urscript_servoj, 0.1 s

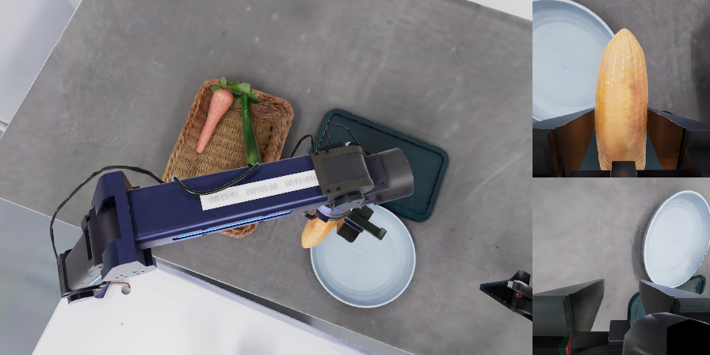R joints -30 95 69 -79 -27 -36, 237 -347 116, -1 52 -86, -2 86 52, 34. L joints -53 123 114 -75 0 -41, 259 -55 121, 3 -8 -100, 23 97 -7, 42. Camera 127 0 776, 22 10 -97, 37 -93 -1
servoj([-0.5313, 1.6513, 1.2039, -1.3871, -0.4790, -0.6230]) # right
rq_move(154) # right
servoj([-0.9336, 2.1533, 1.9944, -1.3070, -0.0013, -0.7118]) # left
rq_move(133) # left

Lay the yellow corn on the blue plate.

rq_move(156) # right
servoj([-0.9775, 2.2295, 2.1063, -1.3300, 0.0208, -0.8002]) # left
rq_move(150) # left
